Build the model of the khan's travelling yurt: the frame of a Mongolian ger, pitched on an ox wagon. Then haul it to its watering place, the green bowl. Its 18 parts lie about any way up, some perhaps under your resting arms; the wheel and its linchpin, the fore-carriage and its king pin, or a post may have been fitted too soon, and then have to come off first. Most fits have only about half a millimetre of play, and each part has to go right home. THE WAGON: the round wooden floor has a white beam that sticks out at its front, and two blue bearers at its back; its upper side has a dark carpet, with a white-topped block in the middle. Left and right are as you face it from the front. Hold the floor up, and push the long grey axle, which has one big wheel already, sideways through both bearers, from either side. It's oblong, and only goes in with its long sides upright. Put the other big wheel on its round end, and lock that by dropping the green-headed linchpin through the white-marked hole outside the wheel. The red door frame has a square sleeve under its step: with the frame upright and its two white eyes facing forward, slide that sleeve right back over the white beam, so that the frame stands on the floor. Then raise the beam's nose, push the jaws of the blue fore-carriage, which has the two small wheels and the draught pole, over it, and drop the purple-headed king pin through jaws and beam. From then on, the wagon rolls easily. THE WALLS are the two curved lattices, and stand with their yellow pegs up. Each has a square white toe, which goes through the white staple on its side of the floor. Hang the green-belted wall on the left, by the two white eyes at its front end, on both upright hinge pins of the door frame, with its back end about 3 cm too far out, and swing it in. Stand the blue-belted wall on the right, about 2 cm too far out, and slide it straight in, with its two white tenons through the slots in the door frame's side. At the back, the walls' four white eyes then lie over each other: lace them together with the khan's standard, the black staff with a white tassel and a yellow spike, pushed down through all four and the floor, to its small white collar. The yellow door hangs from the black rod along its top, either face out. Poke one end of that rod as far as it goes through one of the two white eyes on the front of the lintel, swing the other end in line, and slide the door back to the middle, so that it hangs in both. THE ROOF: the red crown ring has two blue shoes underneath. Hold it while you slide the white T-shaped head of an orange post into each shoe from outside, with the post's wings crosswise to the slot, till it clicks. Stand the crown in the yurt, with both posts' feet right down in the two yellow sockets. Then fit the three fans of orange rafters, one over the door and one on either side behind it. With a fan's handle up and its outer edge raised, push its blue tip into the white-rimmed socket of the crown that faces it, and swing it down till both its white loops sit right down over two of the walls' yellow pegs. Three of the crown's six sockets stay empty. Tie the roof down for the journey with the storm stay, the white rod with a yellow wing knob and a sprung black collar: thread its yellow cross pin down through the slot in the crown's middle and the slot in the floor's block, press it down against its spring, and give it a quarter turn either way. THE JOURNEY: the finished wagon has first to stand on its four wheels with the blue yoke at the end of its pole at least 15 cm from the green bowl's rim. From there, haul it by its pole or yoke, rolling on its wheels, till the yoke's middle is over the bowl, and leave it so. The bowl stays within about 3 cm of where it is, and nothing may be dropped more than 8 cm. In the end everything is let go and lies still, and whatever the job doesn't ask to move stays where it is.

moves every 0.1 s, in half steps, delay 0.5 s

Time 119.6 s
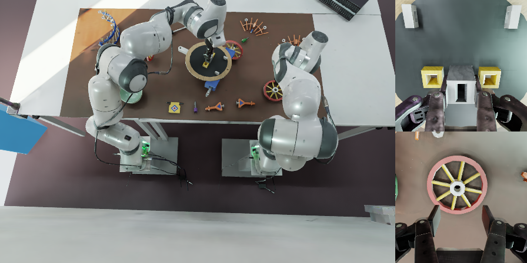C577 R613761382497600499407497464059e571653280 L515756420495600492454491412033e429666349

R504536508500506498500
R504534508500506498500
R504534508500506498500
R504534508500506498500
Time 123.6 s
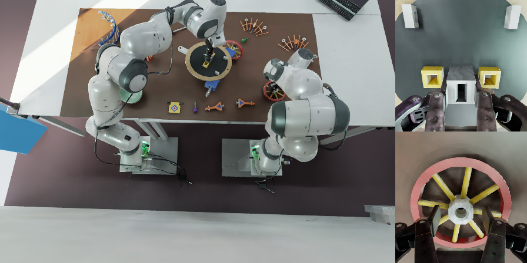C577 R614784383500600499406499467059e580649294 L515756420495600492454491412033e429666349

R494502492498498502468
R494502492498498502468
R494502492
R494502492
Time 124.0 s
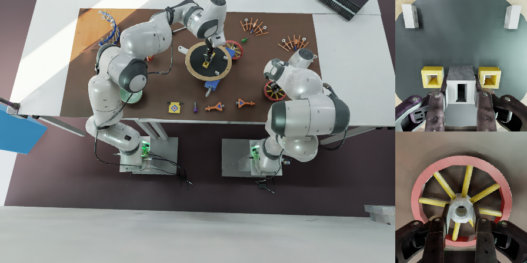C577 R615783383500600501405500468033e580649294 L515756420495600492454491412033e429666349

R494502492
R494502492
R494502492
R494502492
R494502492
R494502492
R494502492
R494502492
R494502492 L500470494500490500490
R494502492 L498440490500480500490
R494502492 L494420484500468500490
R494502492 L486408476498460502490
R494502492 L481412470498452504490
R494502492 L475422465498448504490
R494502492 L473436465498446504490
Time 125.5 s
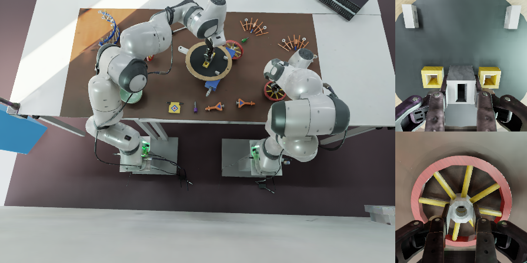C577 R615783383500600501405500468033e580649294 L517755421497600492456492411033e428665349

R494502492 L471444465496444504490
R494502492 L467454465496444504490
R494502492 L463460463496444504490
R494502492 L461466461498444504490
